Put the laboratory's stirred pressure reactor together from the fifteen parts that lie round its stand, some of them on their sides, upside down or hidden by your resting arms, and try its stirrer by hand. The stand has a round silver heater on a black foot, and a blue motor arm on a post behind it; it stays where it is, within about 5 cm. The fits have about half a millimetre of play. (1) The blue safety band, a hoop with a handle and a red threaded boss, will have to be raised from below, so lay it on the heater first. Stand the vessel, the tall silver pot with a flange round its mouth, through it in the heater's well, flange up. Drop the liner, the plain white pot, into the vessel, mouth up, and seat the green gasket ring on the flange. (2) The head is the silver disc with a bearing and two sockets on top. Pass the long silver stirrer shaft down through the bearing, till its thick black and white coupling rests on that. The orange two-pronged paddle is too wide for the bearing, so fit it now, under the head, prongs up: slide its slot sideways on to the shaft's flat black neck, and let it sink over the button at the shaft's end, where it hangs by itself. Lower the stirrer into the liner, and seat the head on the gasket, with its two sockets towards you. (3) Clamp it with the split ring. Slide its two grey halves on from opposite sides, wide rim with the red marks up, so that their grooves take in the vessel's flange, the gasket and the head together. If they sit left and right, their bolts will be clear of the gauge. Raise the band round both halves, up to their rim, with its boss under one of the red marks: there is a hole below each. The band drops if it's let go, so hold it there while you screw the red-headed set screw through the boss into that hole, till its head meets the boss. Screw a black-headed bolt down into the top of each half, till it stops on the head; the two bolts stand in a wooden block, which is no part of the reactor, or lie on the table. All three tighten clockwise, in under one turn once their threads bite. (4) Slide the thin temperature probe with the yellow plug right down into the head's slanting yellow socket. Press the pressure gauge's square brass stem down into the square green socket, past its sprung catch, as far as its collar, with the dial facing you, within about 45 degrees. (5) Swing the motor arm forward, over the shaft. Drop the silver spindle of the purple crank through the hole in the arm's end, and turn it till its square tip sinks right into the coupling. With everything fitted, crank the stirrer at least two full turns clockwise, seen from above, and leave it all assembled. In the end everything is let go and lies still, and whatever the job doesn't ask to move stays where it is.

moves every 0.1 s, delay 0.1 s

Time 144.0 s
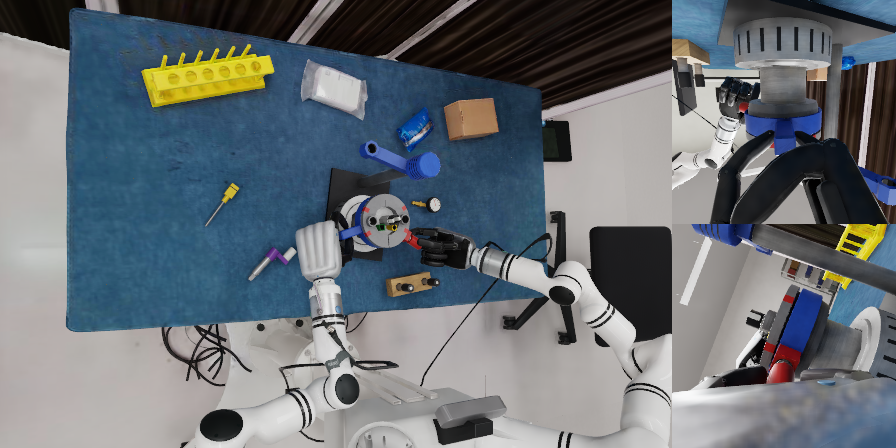C565 R644712258405486527500590544026e733647196 L603712260592522533466499594017e533668183

R499500496520500492500
R498500496521501492500
R497499497524502491500
R498500498525504490500
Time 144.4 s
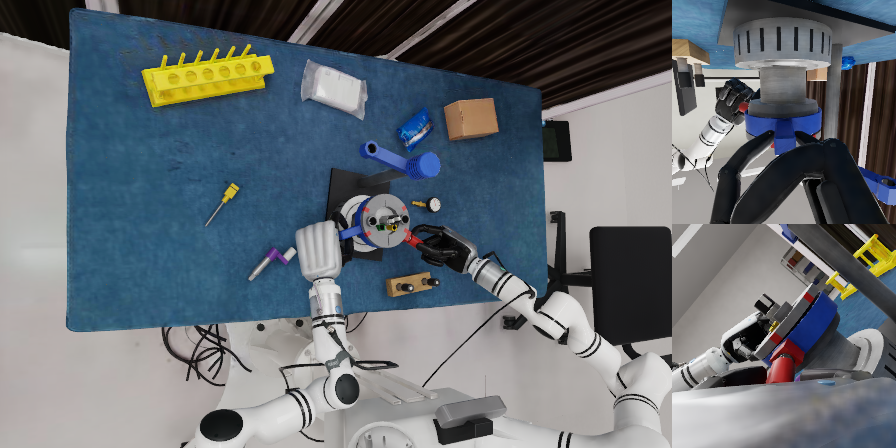C565 R645712257403491524511570570026e731659181 L603712260592522533466499594017e533668183

R498500498525504491500
R497500497524504492500
R497501498520503493500
R497501499517503494500e464516463
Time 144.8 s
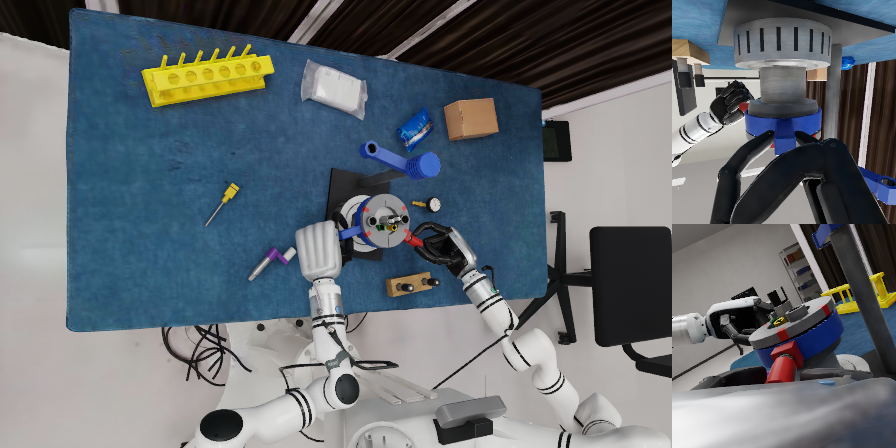C565 R645712257404495526522539589026e718674160 L603712260592522533466499594017e533668183

R498501499512502496500e474509475
R497503497508500496500
R499501499504500499500
hold
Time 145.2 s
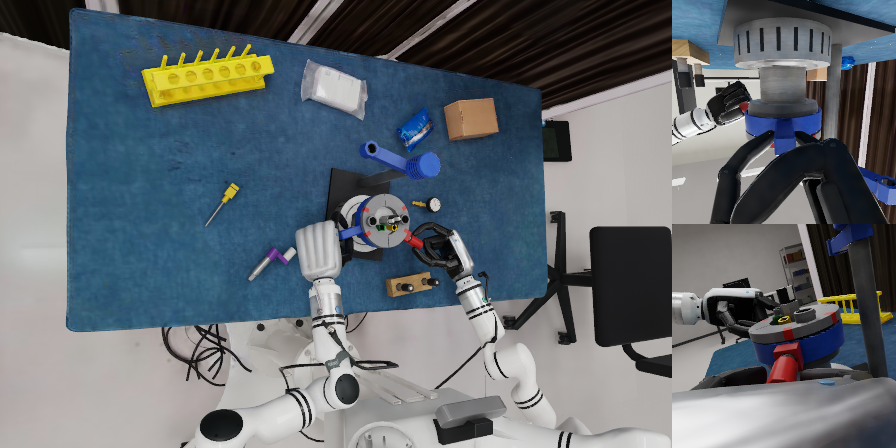C565 R644712257404495527525526593026e709677151 L603712260592522534466499594017e533668183

hold
hold
hold
R500501500500500500471
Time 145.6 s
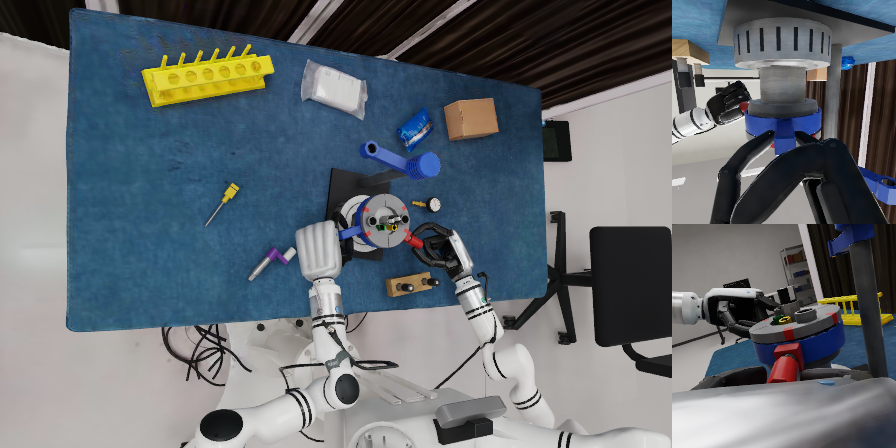C565 R644712257404495527525526593026e708678150 L603712260592522534466499594017e533668183

R500501500500500500471
R500500500500500500486
R500500500500500500486
R500500500500500500486
R501498500499500497490
R501496500499499494490
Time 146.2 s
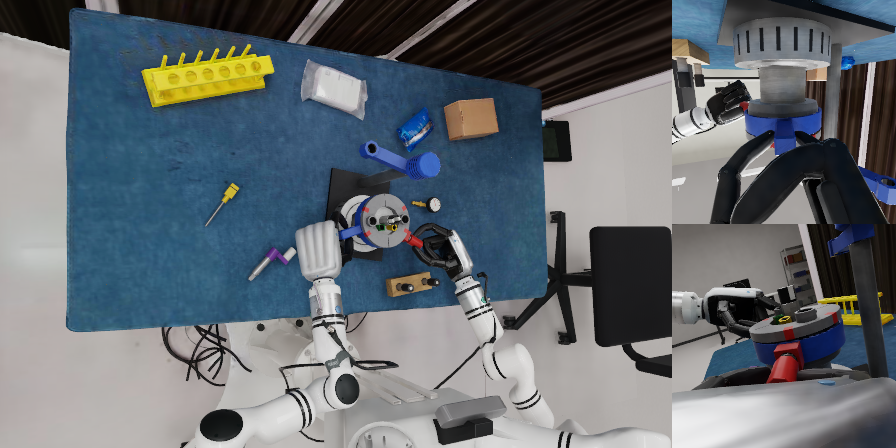C565 R644712257404496527525526593019e710677152 L603712260592522534466499594017e533668183

R500495500496499496490
R500496500492499500490
R500497500485499505490e542479548
R500498501479499510490e545471558
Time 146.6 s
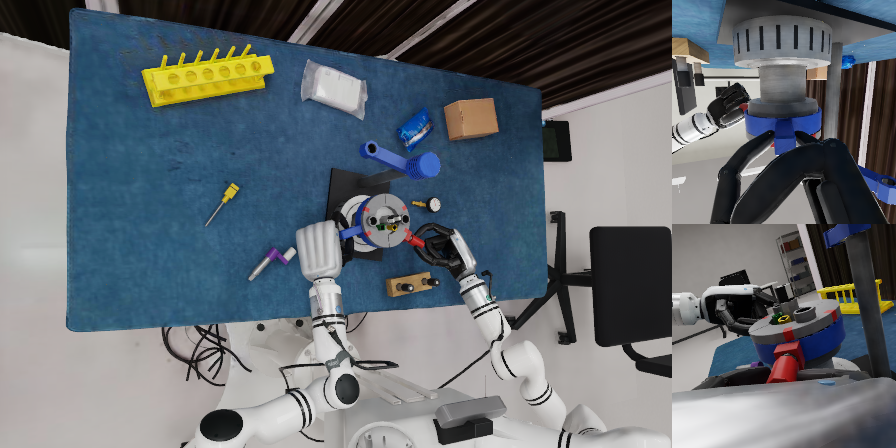C565 R644711257404498527524539589019e719672162 L603712260592522533466499594017e533668183

R500498501477497510490
R500498502477498511490
R501498502477499511490
R501498502476499511490
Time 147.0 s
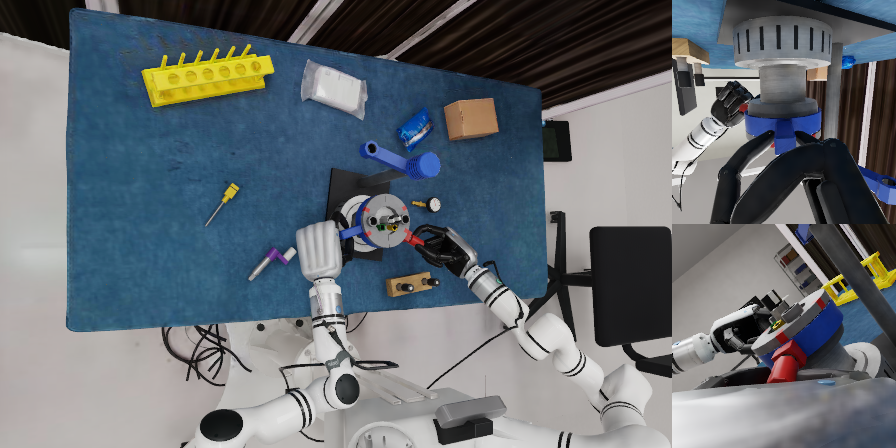C565 R644711257404492527514571569019e731658184 L603712260592522533466499594017e533668183

R501498502476499511490
R501499503477499511490
R501501500478499510490
R502499503486501507490e495469525
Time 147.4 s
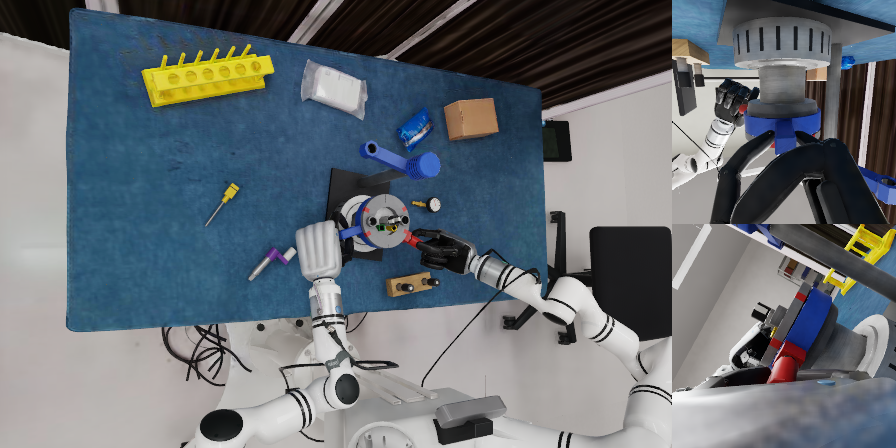C565 R644711257405487529500591541019e734642199 L603712260592522534466499594017e533668183

R502499504484502508490
R501499503478501511490
R501500503473503513490
R501500503474502513490
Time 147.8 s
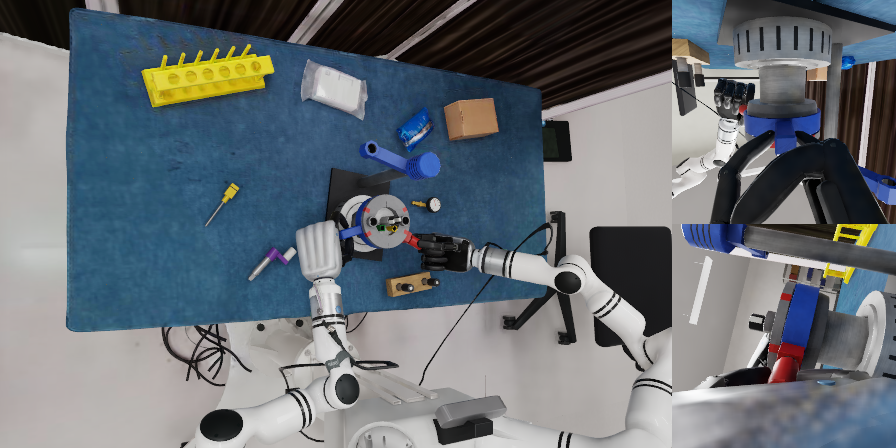C565 R644711257407483534487598514019e729640206 L603712260592522533466499594017e533668183

R501500503474501513490
R501500503479501511490
R500500503484502508490
R501500503492501504490
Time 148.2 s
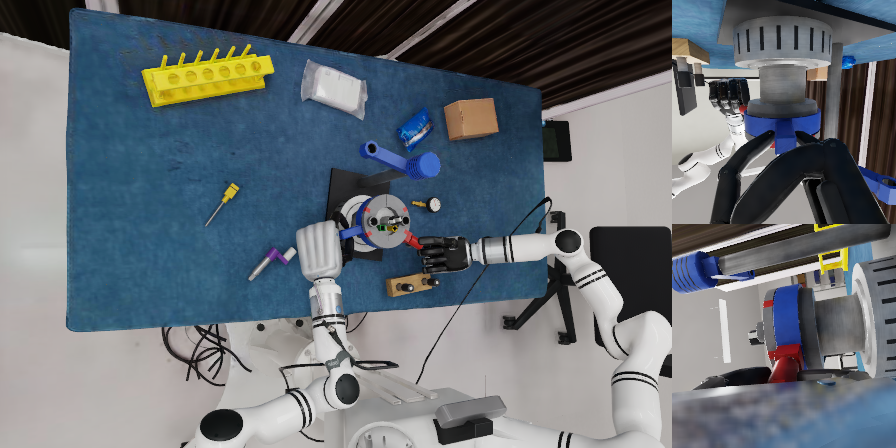C565 R644711257410481540473595484019e721647211 L603712260592522533466499594017e533668183

R501500503
R501500503
R501500502
R501500502
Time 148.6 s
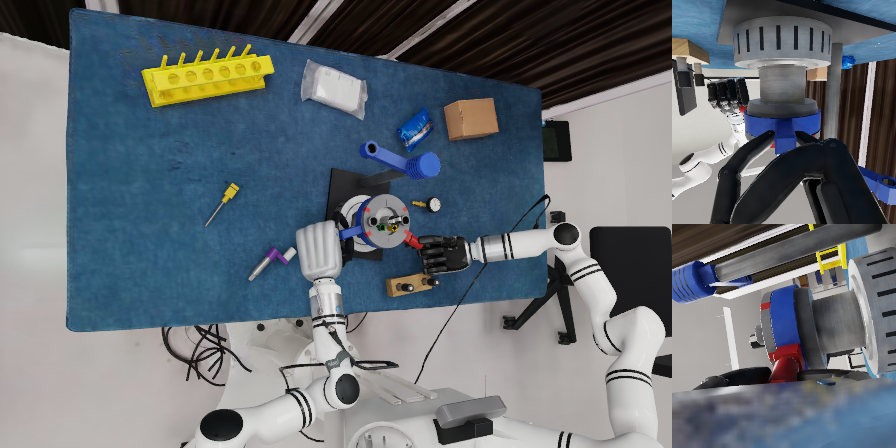C565 R643711257410481540472594482019e718648212 L603712261592522534466499594017e533668183

R501500502
R501500502
hold
hold
hold
